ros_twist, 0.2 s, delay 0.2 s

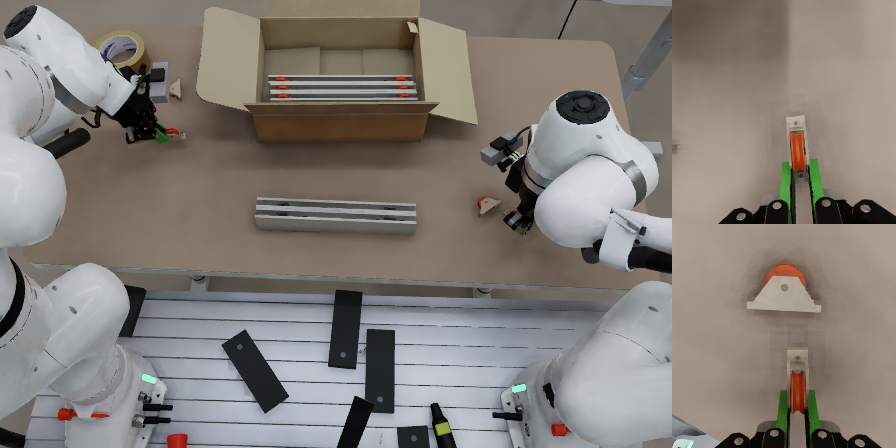R 290 -346 38, -4 -5 -100, 65 -76 1, 13. L 465 367 43, 4 -37 -93, -99 -14 1, 13. Camera -196 -9 1026, 43 1 -90, 4 -100 0

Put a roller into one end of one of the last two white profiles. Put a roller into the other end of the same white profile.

right_twist: {linear: {x: 0.021, y: 0.086, z: 0.005}, angular: {x: 0.00, y: 0.00, z: 0.45}}
right_gripper: {position: 0.000}
left_twist: {linear: {x: -0.108, y: -0.099, z: 0.006}, angular: {x: -0.01, y: 0.02, z: -0.08}}
left_gripper: {position: 0.000}
